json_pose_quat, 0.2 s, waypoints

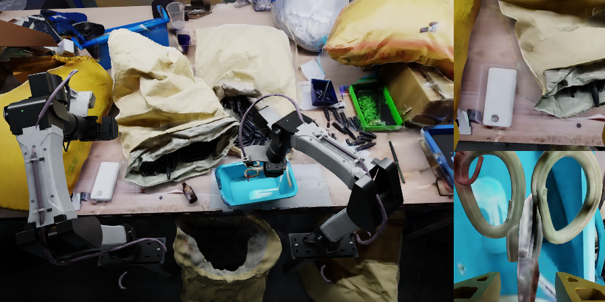R 226 -143 139, 3 11 -99, 100 0 3, 34. L 271 362 304, 44 1 -90, 3 -100 0, 94. Camera -163 -10 926, 50 0 -87, -3 -100 -2
{"right": {"position": [0.226, -0.143, 0.139], "rotation": [0.026, -0.707, -0.705, -0.049], "gripper": 0.034}, "left": {"position": [0.271, 0.362, 0.304], "rotation": [0.003, -0.974, -0.016, -0.225], "gripper": 0.094}}

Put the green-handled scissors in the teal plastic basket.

{"right": {"position": [0.225, -0.142, 0.138], "rotation": [0.028, -0.706, -0.706, -0.048], "gripper": 0.000}}
